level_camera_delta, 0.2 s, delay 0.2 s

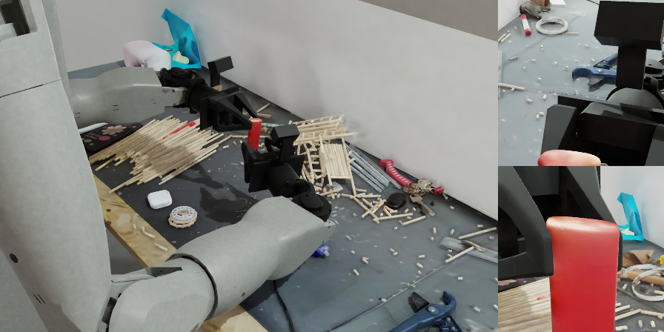R 14 564 1068, -41 -19 89, 90 6 43, 46. L 5 523 1084, 73 6 -68, -69 0 -73, 23. Camera 703, 0 49 87, 100 0 0

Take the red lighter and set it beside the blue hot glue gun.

R497497509500500500498 L500500500500500500492
